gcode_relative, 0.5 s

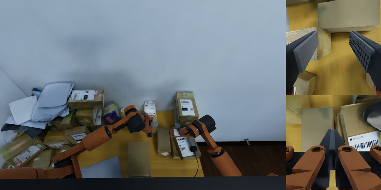R 438 -190 145, 40 4 -91, -4 -100 -6, 0. L 450 -72 180, 20 -37 -91, -97 7 -24, 48. Base. Camera 59 1 936, 66 -1 -75, -1 -100 0

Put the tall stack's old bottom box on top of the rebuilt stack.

T1 G91 G1 X-9.1 Y-2.5 Z2.4 A-0.1 B-0.4 C0.3 S0.0
T2 G91 G1 X-0.2 Y-4.0 Z-5.5 A0.2 B0.2 C-0.1 S48.2
